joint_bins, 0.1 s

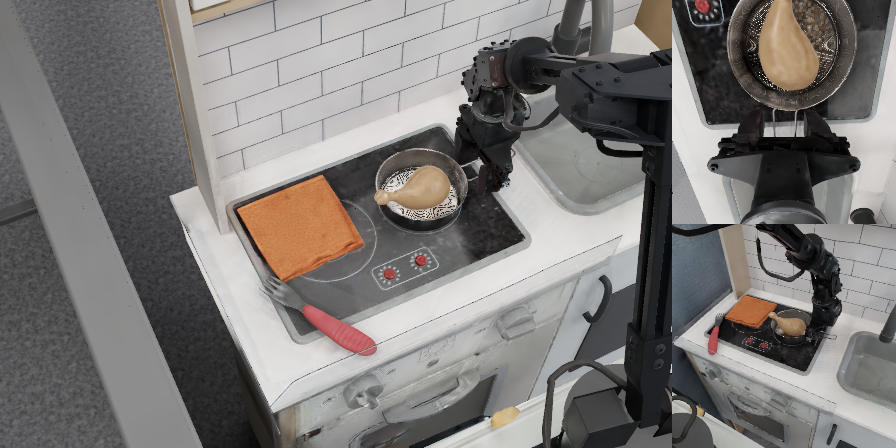R joints -10 23 17 2 50 79, 328 -56 33, -1 0 -100, 100 -2 -1, 42. Camera -158 331 766, 53 -24 -81, -41 -91 0

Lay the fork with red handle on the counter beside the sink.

129 121 124 127 142 129 193
